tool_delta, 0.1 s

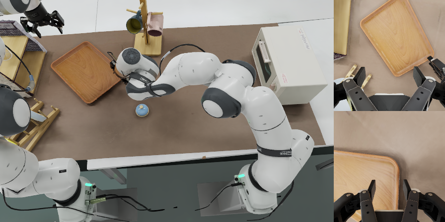R -273 993 710, -36 87 35, 62 50 -60, 54. L -506 718 733, -1 100 8, 97 -1 22, 88. Camera 1042, -2 89 45, 100 2 0

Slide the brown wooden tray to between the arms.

R500500501500500500501
